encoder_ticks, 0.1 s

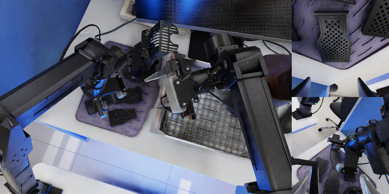R joints 27 129 130 -85 -66 -114, 342 32 229, -37 84 -40, 72 53 45, 69. L joints -19 114 91 -82 -11 30, 306 236 71, -22 27 -94, -78 -63 1, 63. Camera 165 -1 771, 28 9 -96, 29 -96 -1
2350,3511,3533,1075,1303,745,69,1833,3348,3080,1120,1924,2391,63

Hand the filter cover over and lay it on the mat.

2350,3511,3533,1075,1303,745,70,1830,3341,3103,1092,1927,2384,64
